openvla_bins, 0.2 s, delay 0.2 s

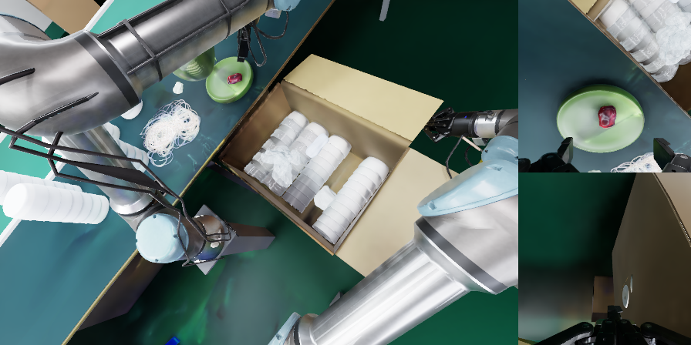R 564 -166 800, -40 -17 90, -51 85 -7, 0. L -61 -397 734, -21 29 93, 3 96 -29, 88. Camera 698, -31 -26 -92

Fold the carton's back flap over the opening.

117 123 106 128 128 128 0 128 128 128 128 128 128 255
